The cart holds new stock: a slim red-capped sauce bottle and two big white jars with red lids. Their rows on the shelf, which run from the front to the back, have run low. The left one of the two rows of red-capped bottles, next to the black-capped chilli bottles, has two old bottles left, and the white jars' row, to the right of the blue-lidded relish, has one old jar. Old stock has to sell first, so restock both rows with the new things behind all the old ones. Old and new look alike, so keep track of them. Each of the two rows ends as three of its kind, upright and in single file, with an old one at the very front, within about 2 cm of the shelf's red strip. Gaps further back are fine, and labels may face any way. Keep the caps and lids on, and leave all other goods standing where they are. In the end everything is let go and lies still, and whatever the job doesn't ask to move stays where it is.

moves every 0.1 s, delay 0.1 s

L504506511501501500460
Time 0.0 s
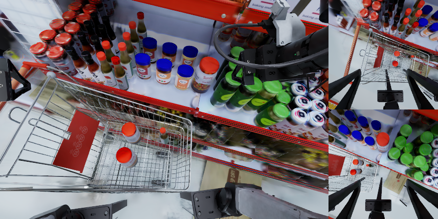C562 R555570312494590542599499516098 L423568297493588547599502512098

L507512522502502500460
L509516532504502500465
L508514540506501501485
L508513545509501501492
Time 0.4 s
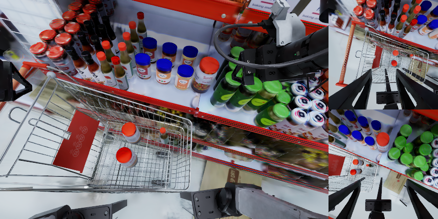C562 R555570312494590542599499516098 L427573301496589545600500508048

L510511548510502501500
L512512549511502501500
L507505538510500501500
L507505538510500500500
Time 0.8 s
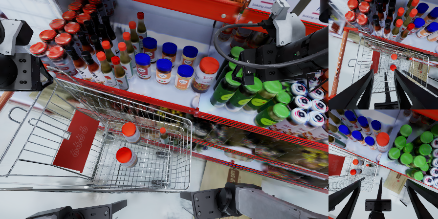C562 R555570312494590542599499516098 L432580312498587548600500504044

L508505540511501500500
L513511545510502500500
L516515548510504500500
L516513549510504499500
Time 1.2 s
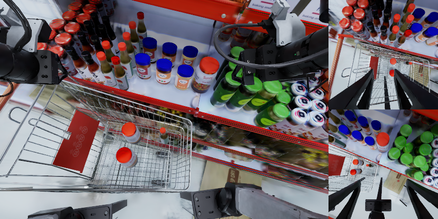C562 R555570312494590542599499516098 L436584321500585553600500500044

L515511550512503499500
L510503538511502499500
L512504538511503499500
L514504540511504498500
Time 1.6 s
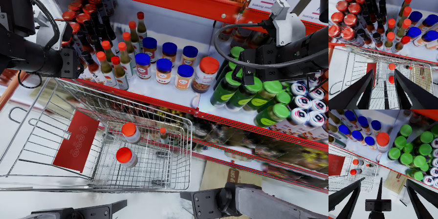C562 R555570312494590542599499516098 L440591332503582556600499496044

L517508544510505498500
L515507534508504498500
L512503531508503498500
L510498529509502498500
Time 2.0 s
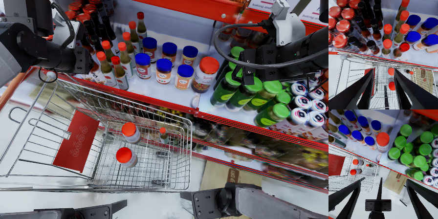C562 R555570312494590542599499516098 L444595341505580559600499492044

L509498530508502499500
L509499528507502499500
L508496525507501499500
L506491523508501499500
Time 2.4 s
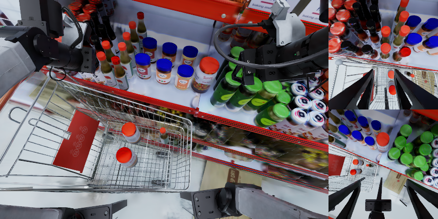C562 R555570312494590542599499516098 L446600346507580560599499490044

L504489522508500499500
L503490521507500499500
L503492520506500499500
L504494519506500499500
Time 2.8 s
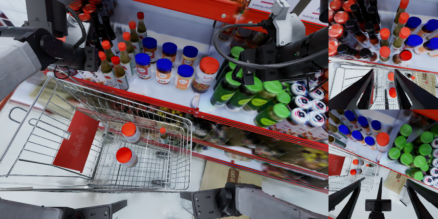C562 R555570312494590542599499516098 L446601349507579561599500489044

L504492517506500499500
L503490515506500499500
L502489514506500499500
L502488514506500499500
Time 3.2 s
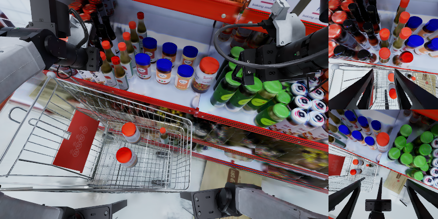C562 R555570312494590542599499516098 L447602350507579561599500489044

L502488513506500499500
L502489513506500499500
L502489513506500499500
L502489512506500499500
L502489512505500499500
L502489512505500499500
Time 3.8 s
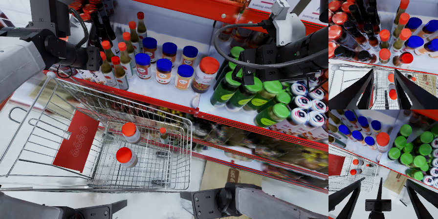C562 R555570312494590542599499516098 L447602351507578562599500489044

L502490511505500499500
L502490511505500499500
L502490511505500499500
L502490511505500499500
L502490511505500499500
L502490511505500499500
L502491510504500499500
L502493507503500499500
L502496504
L502498502
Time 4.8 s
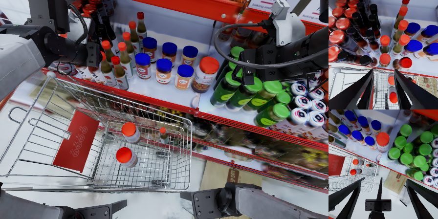C562 R555570312494590542599499516098 L447599353507576565599500489044

L502499501
L502499501
L501499501
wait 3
L502503509502500500500
L503507516503499500500
L504513519
L503514517
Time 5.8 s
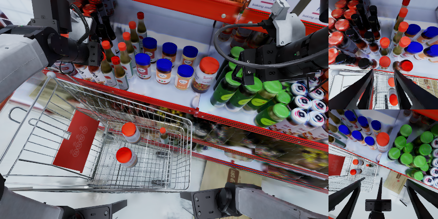C562 R555570312494590542599499516098 L447601356508575565599499489044

L501511514
L500506512
L500504510
L501503509
